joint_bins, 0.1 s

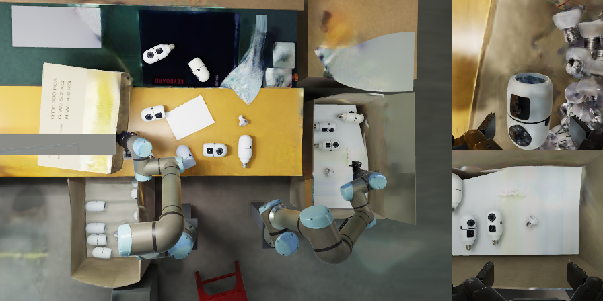R joints 23 -76 123 -137 -90 -156, 307 -627 600, 0 1 -100, -100 1 0, 87. L joints 95 -71 123 -159 -58 7, 514 570 645, 20 56 -81, -11 83 55, 87. Camera 520 190 2660, -4 -8 -100, 0 -100 8

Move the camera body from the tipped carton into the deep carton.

128 128 128 128 128 128 255 130 133 127 123 127 130 252
